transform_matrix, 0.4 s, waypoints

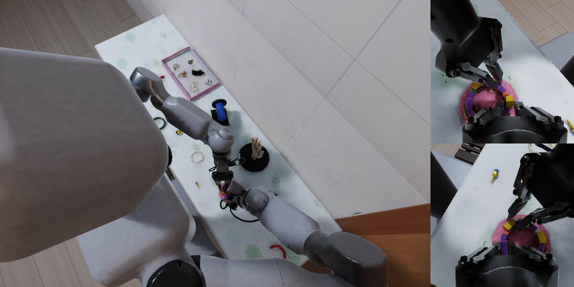R 250 -62 31, -16 33 -93, 90 43 0, 9. L 251 -25 34, -25 -43 -87, -86 50 -1, 15. Camera 107 -174 1105, 21 31 -93, 83 -56 0
right matrix: -0.395 0.905 -0.159 0.250 0.843 0.425 0.330 -0.062 0.366 -0.004 -0.930 0.031; gripper: 0.009
left matrix: -0.439 -0.864 -0.246 0.251 -0.748 0.503 -0.433 -0.025 0.498 -0.006 -0.867 0.034; gripper: 0.015

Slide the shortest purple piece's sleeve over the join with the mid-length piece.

right matrix: -0.396 0.904 -0.160 0.249 0.841 0.427 0.331 -0.061 0.368 -0.003 -0.930 0.031; gripper: 0.000
left matrix: -0.438 -0.862 -0.256 0.252 -0.745 0.507 -0.434 -0.027 0.504 0.001 -0.864 0.036; gripper: 0.000
